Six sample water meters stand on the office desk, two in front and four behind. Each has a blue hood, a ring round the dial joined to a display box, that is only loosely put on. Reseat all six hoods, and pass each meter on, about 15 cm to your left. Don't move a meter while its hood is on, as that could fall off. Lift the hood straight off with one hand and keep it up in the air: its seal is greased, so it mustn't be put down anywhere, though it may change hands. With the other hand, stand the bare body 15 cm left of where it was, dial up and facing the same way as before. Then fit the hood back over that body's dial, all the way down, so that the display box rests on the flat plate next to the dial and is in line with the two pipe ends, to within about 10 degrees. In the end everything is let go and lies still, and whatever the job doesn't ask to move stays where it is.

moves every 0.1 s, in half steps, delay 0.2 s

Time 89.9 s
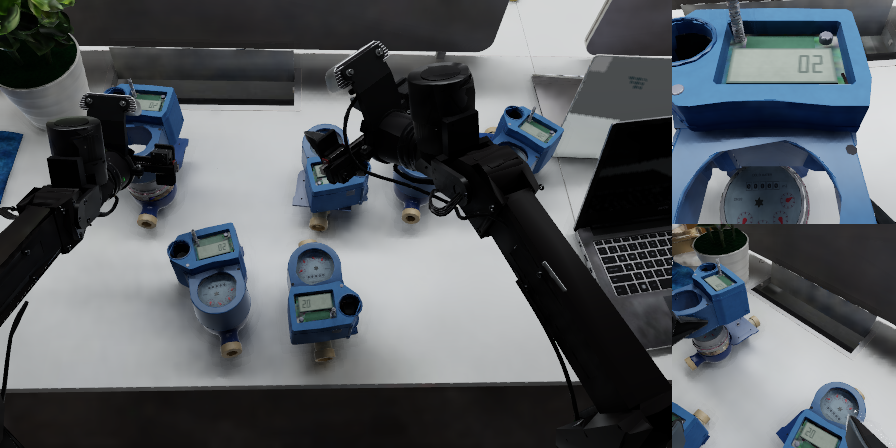C560 R503637365436546562571503571080 L431677383506556582600500492087

L488526500497494501490
L488520500
L491514499
L494510498
L496512500
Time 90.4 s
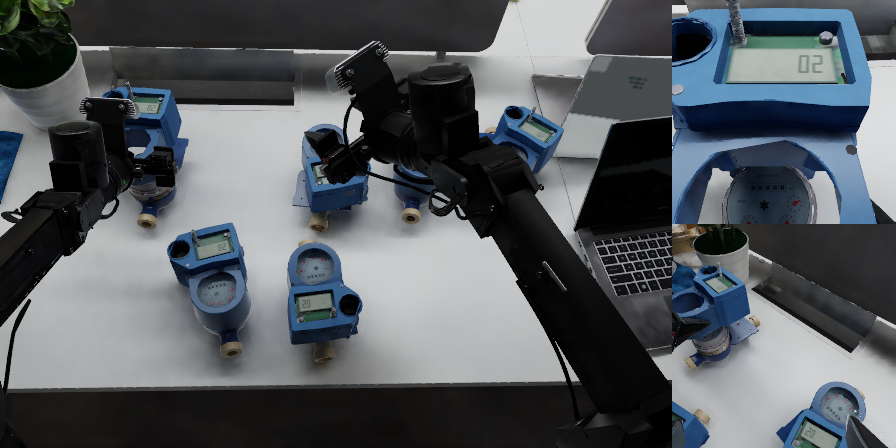C560 R503637365436546562571503571080 L430679384505556583600500494087

L494512498
L494512498
L497508498
L498504499
hold
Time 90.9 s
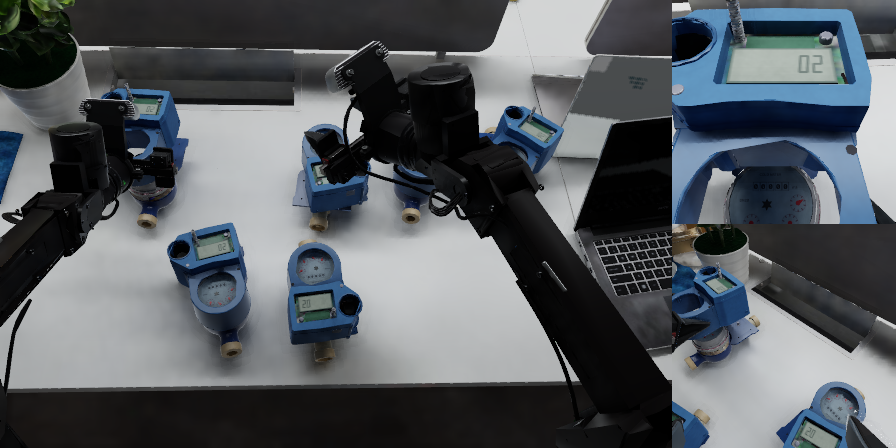C560 R503637365436546562571503571080 L429681384504557582600500495087

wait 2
L500512507
L501522517
L500528519
L501522517
L501510517
